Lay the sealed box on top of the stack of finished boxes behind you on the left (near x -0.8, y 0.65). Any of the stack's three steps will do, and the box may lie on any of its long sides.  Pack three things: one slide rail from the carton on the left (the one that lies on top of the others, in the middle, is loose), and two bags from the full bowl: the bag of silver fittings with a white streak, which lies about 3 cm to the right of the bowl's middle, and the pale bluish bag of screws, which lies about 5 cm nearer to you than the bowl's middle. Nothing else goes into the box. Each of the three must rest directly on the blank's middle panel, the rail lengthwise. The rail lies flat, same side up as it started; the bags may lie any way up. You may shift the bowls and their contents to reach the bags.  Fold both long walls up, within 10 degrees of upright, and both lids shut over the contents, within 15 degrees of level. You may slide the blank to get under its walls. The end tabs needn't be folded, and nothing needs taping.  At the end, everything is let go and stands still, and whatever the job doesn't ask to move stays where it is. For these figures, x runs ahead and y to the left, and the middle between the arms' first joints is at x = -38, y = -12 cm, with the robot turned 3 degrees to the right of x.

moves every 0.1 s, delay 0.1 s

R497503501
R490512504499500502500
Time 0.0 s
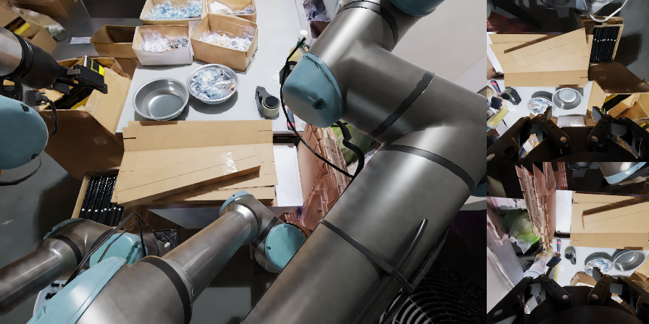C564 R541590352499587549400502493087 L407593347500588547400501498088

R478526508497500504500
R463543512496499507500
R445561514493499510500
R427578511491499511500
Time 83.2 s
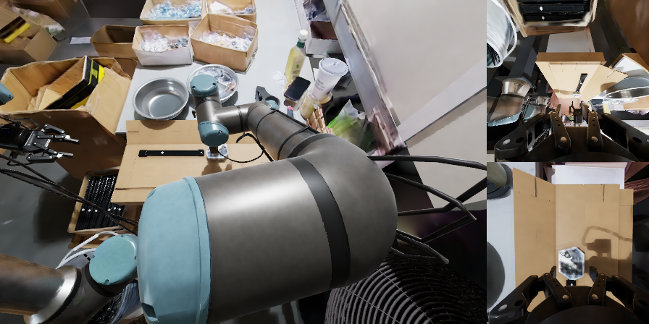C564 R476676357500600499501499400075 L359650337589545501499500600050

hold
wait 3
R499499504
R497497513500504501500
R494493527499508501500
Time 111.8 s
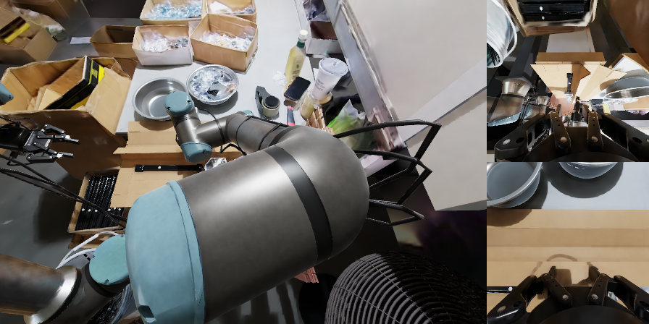C564 R459680354500599514600500503079 L359650337589545501499500600050

R500498482508500500500
R500499480509500500500
R500500483507500501500
R500502483507500501500
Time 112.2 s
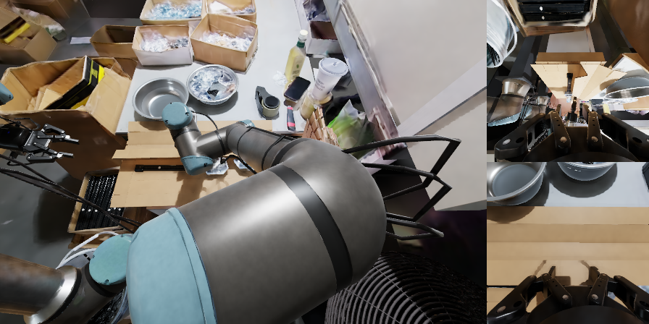C564 R459680350500598521600500503079 L359650337589545501499500600050

R500503482507500501500
R501505482508500501500
R500504484507500500500
R500503489505500500500
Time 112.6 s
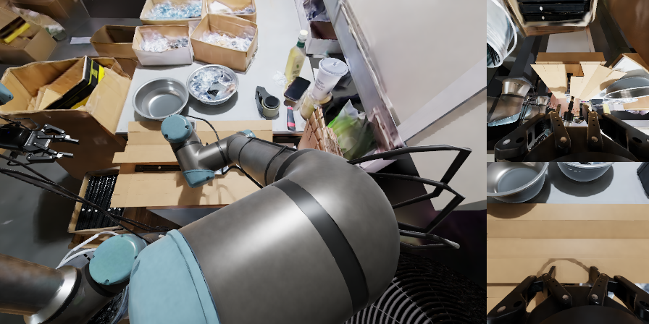C564 R459681345499597526600500503079 L359650337589545501499500600050

R500502493503500500500
R500501497
hold
R500493500
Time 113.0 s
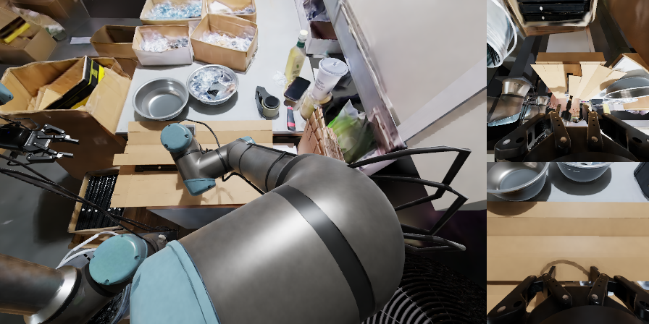C564 R459682344499596528600500503079 L359650337589545501499500600050

R500487500
R500481500
R499477501
R499475502
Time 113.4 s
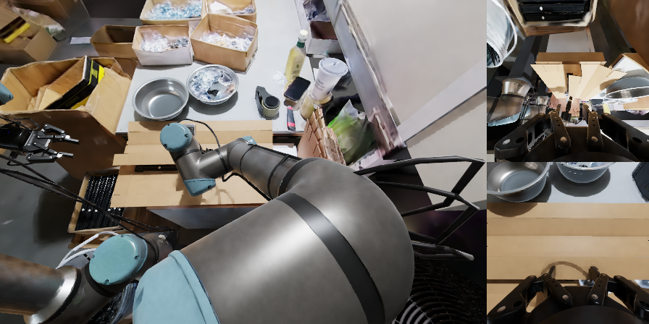C564 R459679343500596528600500503079 L359650337589545501499500600050

R499474502
R499474502
R499477502
R499482502
